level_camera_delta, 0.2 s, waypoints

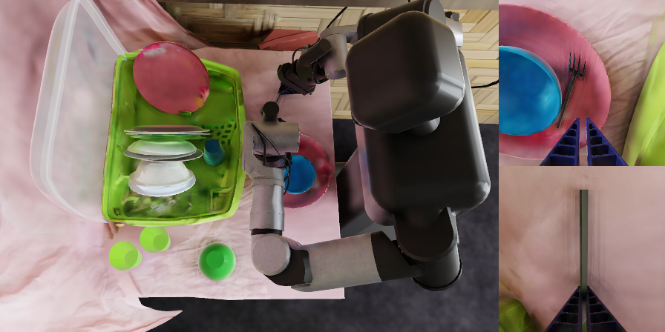R 98 1248 614, -41 90 13, 84 42 -34, 6. L 44 1176 344, 0 100 -1, -100 0 -6, 9. Camera 1261, 0 96 28, 100 0 0

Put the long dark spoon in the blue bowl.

R502494499500499499494 L500497500500500500499
